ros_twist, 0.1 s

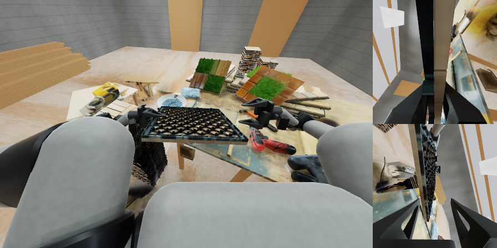R 410 -170 246, 0 100 -4, 36 4 93, 68. L 406 157 221, -1 -100 -5, -37 5 -93, 23. Base. Camera 68 62 543, 69 0 -72, 0 -100 0

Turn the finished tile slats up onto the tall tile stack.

right_twist: {linear: {x: 0.001, y: 0.008, z: -0.005}, angular: {x: 0.12, y: -0.05, z: -0.03}}
right_gripper: {position: 0.067}
left_twist: {linear: {x: 0.006, y: -0.002, z: 0.033}, angular: {x: -0.03, y: -0.11, z: -0.02}}
left_gripper: {position: 0.000}
cmd_vel: {linear: {x: 0.000, y: 0.000}, angular: {z: 0.00}}
